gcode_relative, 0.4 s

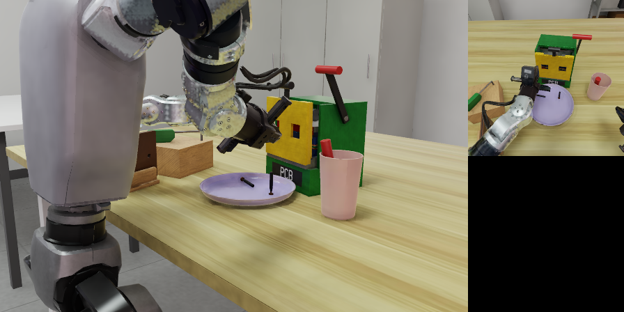R 223 -169 163, 90 27 -33, -43 48 -77, 0. L 375 68 172, 99 -17 -1, 17 99 0, 0. Camera -265 -676 291, 61 76 -22, 78 -62 0

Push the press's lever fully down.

T1 G91 G1 X28.3 Y1.4 Z23.2 A8.7 B0.1 C-4.7 S0.0
T2 G91 G1 X0.1 Y-0.1 Z-0.4
